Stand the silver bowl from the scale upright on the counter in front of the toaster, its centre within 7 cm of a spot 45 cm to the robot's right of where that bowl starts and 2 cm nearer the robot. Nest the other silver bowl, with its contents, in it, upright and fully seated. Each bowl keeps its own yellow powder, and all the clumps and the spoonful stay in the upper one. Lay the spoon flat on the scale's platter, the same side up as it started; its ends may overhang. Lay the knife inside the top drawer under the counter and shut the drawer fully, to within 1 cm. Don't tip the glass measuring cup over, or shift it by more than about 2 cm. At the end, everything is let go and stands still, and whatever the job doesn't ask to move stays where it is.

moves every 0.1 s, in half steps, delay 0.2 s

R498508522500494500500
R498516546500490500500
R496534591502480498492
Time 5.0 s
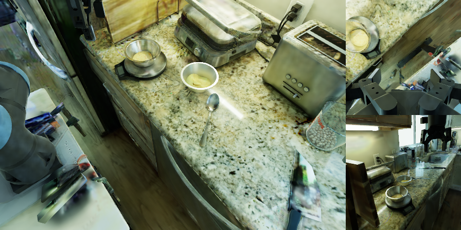C557 R456581366497600498495498400085

R495548629502472498492
R498568658506462499485
R502582675510456502485
R515602677517450505484
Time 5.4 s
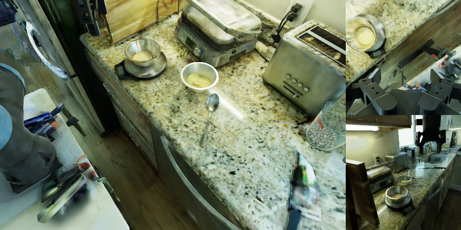C557 R457585380498600499506499400077

R526616673523446508485
R549636647534442512481
R566650623542440517482
R588660578553442524481
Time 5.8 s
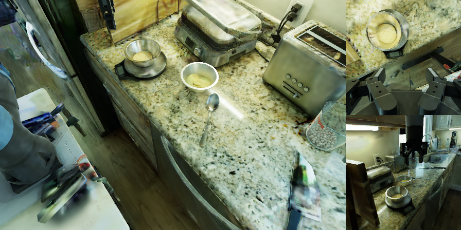C557 R460598400495600508528509404063

R605664541558444527482
R614658500562450529484
R619650470562456531486
R603624457554466528490
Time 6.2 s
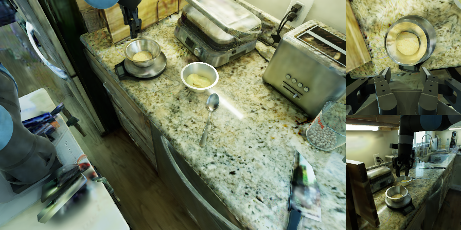C557 R471614408483595525545530416045

R588602452544474524491
R558568461532482516500
R535542474519490509500
R519524485511494506500
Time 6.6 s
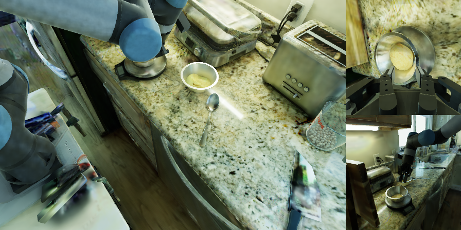C557 R483629403468586541552552432036

R508512491506498503500
R503508496
R500504498
R500504498
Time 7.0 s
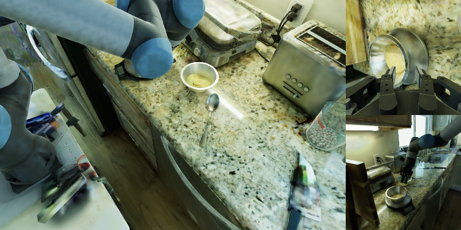C557 R485631401466583544553556436035

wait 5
R492516509
R485532516
R479546525
R474556530
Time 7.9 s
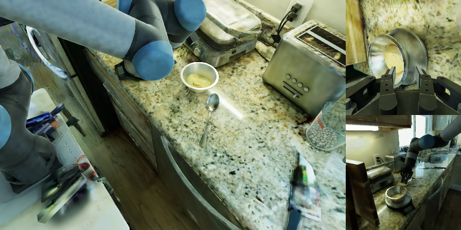C557 R485632401465583544552556436035

R474554530
R477550528
R482536521
R489522514
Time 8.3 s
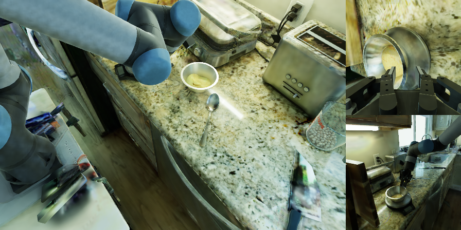C557 R482639405465583544552556435035

R492512509500500500465
R495506507500500500465
R497504506500498500465
R497502504
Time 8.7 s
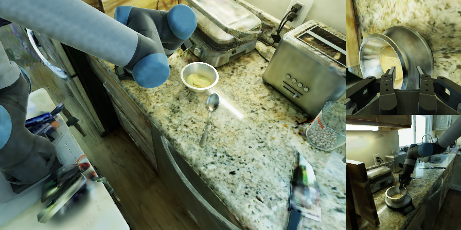C557 R481641406465583544552556435029

R497500504500498500478
R500500502500500500491
R500500500500500500491
R502500500500500500491
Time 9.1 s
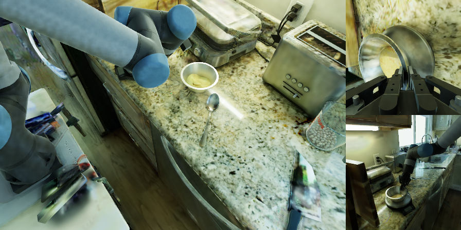C557 R481642406465583544552556436008

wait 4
R500484500
R500468500
R502440500
R502416498
R504410499
R504412499
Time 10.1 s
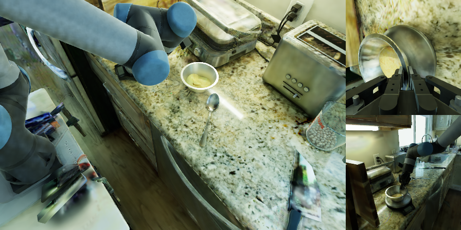C557 R481638407464583544552556436008

R504434499
R504454499
R504472499
R504482499
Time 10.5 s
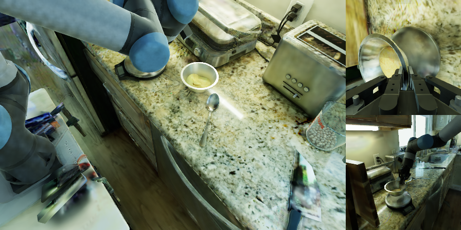C557 R481629407464583544552556436008

R504490499
R502496498
hold
hold
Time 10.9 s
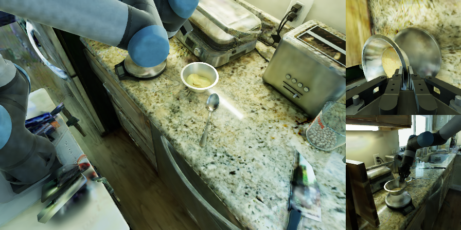C557 R481627407465583544552556436008

R500504500
R500504500
R500504500
R498504500
R498504500
R498504500
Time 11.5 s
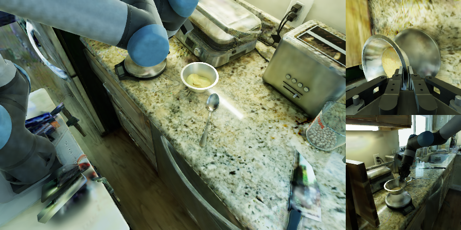C557 R481627406465583544552556436008

R498504500
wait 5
R510500488
R521500473
R549500440
R575498410
R600498380
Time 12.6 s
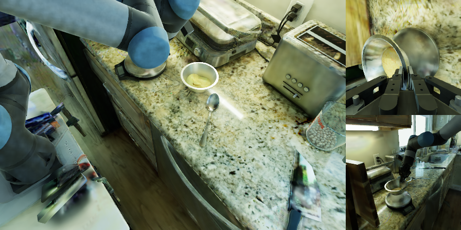C557 R483627403465583544552556435008

R618496358
R629496346
R634496339
R637496333
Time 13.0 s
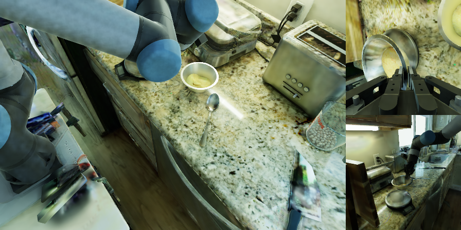C557 R496628388465583544552556435008

R639496332
R639496332
R640496330
R640498330
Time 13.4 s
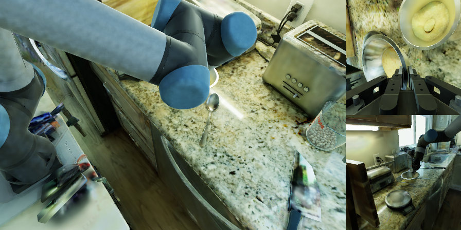C557 R510628370465583544552556435008

R640498330
R640498330
R640498330
R640498330
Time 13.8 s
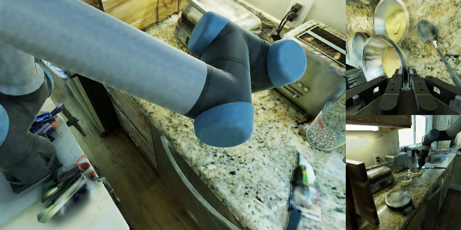C557 R527628350465583544552556436008

R640498330
R635512335
R630526340
R604558372
